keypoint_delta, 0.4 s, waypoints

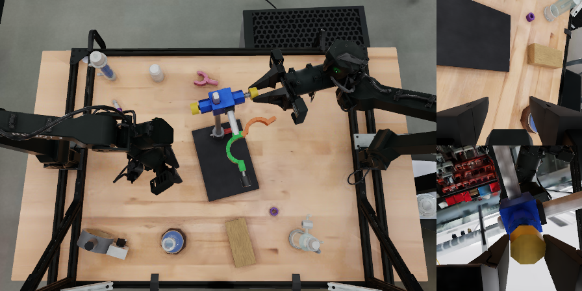R 80 639 259, -97 -1 -26, 25 -25 -93, 26. L -112 791 100, 52 78 -34, 24 -52 -82, 46. Camera 949, -1 98 21, 100 1 0

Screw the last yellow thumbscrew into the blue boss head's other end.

R495500500507494474494507522 L500500500501498496499502504
